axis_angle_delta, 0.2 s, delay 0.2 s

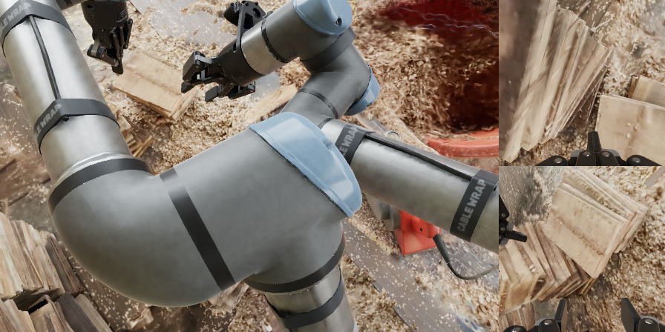R 605 349 179, 9 67 -73, -2 -73 -68, 53. L 681 508 171, -23 14 -96, 89 -36 -26, 0. Camera 194 281 811, 37 -3 -93, -9 -100 0

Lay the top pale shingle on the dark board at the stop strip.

right position: 1.2 2.4 -1.2; rotation: 0.04 -0.01 -1.00 5.9; gripper: 5.2
left position: 2.2 1.8 -1.1; rotation: -0.21 0.25 -0.95 3.9
